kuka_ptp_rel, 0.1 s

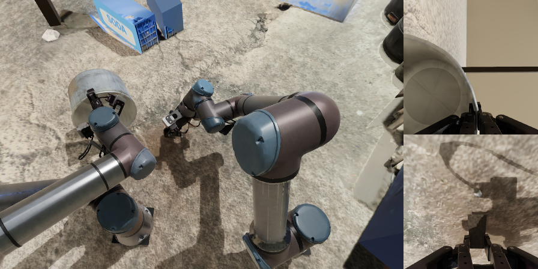R joints 117 -66 112 -144 -58 -77, 386 211 69, -14 53 -83, -96 -29 -3, 27. L joints 48 -126 141 -10 14 -94, 400 464 305, 83 55 -2, 2 1 100, 4. Camera -154 32 944, 52 2 -85, 5 -100 1

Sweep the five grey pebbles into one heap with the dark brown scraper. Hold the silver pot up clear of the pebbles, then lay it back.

R: PTP_REL {A1 -0.14, A2 0.14, A3 0.17, A4 -0.23, A5 0.02, A6 -0.17}
R: GRIP(0.4)
L: GRIP(0.3)
